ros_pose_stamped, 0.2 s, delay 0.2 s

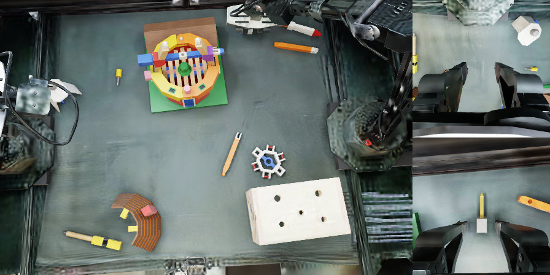R 336 -186 13, 26 -2 -97, -8 -100 0, 40. L 6 331 274, 1 0 -100, 100 0 1, 37. Camera -191 -26 901, 23 -2 -97, -5 -100 0
right_pose: {position: {x: 0.3361, y: -0.1863, z: 0.0132}, orientation: {x: 0.991, y: -0.039, z: 0.130, w: 0.004}}
right_gripper: {position: 0.0402}
left_pose: {position: {x: 0.0061, y: 0.3314, z: 0.2738}, orientation: {x: 0.706, y: 0.708, z: 0.003, w: 0.006}}
left_gripper: {position: 0.0366}

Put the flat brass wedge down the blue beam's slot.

right_pose: {position: {x: 0.3360, y: -0.1868, z: 0.0131}, orientation: {x: 0.991, y: -0.039, z: 0.130, w: 0.004}}
right_gripper: {position: 0.0000}
left_pose: {position: {x: 0.0042, y: 0.3263, z: 0.2739}, orientation: {x: 0.705, y: 0.709, z: 0.003, w: 0.003}}
left_gripper: {position: 0.0379}
